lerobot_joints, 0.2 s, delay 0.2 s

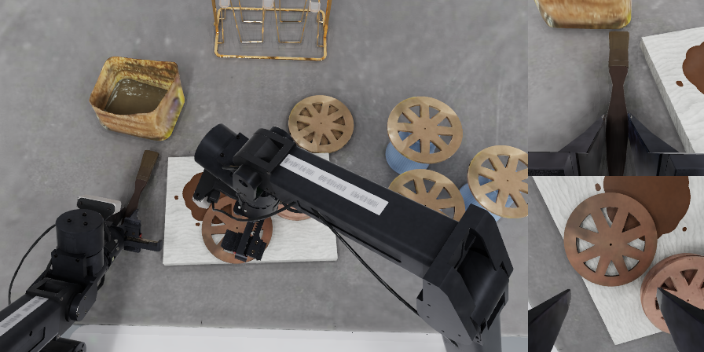R joints 53 116 98 -68 -1 -19, 240 24 96, 1 6 -100, 95 -30 -1, 80. L joints -10 63 8 15 0 0, 266 253 27, 74 -13 -67, -18 -98 -1, 20. Camera 3 2 856, 38 2 -93, 2 -100 -1
{"right_j1.pos": 53.2, "right_j2.pos": 115.9, "right_j3.pos": 97.7, "right_j4.pos": -67.6, "right_j5.pos": -0.5, "right_j6.pos": -18.6, "right_grip.pos": 92, "left_j1.pos": -10.2, "left_j2.pos": 63.3, "left_j3.pos": 7.6, "left_j4.pos": 15.3, "left_j5.pos": -0.1, "left_j6.pos": 0.3, "left_grip.pos": 23}

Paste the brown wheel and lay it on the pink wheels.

{"right_j1.pos": 55.5, "right_j2.pos": 128.0, "right_j3.pos": 109.0, "right_j4.pos": -70.4, "right_j5.pos": 1.2, "right_j6.pos": -17.5, "right_grip.pos": 91, "left_j1.pos": -8.6, "left_j2.pos": 55.9, "left_j3.pos": 14.8, "left_j4.pos": -1.7, "left_j5.pos": 1.9, "left_j6.pos": 3.8, "left_grip.pos": 0}
